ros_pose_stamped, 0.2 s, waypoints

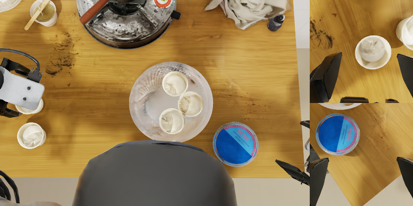R 148 -245 128, 37 56 -74, 83 -56 0, 82. L 227 287 74, -6 -20 -98, -96 29 0, 69. Camera 105 13 774, 17 1 -99, 4 -100 0
right_pose: {position: {x: 0.1479, y: -0.2448, z: 0.1279}, orientation: {x: -0.825, y: -0.438, z: -0.315, w: 0.169}}
right_gripper: {position: 0.0816}
left_pose: {position: {x: 0.2270, y: 0.2872, z: 0.0740}, orientation: {x: 0.590, y: -0.800, z: 0.062, w: 0.086}}
left_gripper: {position: 0.0694}

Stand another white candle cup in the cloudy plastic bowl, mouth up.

right_pose: {position: {x: 0.1478, y: -0.2448, z: 0.1278}, orientation: {x: -0.825, y: -0.438, z: -0.315, w: 0.169}}
right_gripper: {position: 0.0818}
left_pose: {position: {x: 0.2256, y: 0.2931, z: 0.0750}, orientation: {x: 0.595, y: -0.796, z: 0.061, w: 0.087}}
left_gripper: {position: 0.0699}
